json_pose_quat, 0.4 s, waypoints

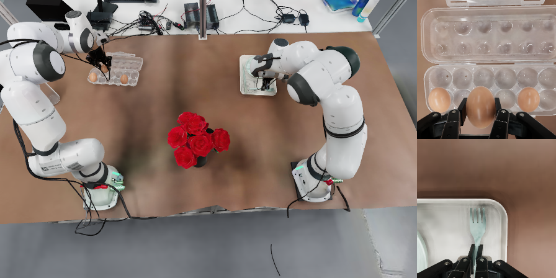R 524 -353 27, -1 0 -100, -100 9 1, 7. L 630 574 109, 0 0 -100, -11 -99 0, 43. Camera -301 24 1160, 40 -3 -91, -4 -100 1
{"right": {"position": [0.524, -0.353, 0.027], "rotation": [0.002, 0.674, -0.739, -0.004], "gripper": 0.007}, "left": {"position": [0.630, 0.574, 0.109], "rotation": [0.001, -0.998, 0.056, -0.001], "gripper": 0.043}}

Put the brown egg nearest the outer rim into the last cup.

{"right": {"position": [0.527, -0.352, 0.026], "rotation": [0.001, 0.675, -0.738, -0.002], "gripper": 0.000}, "left": {"position": [0.630, 0.573, 0.109], "gripper": 0.042}}
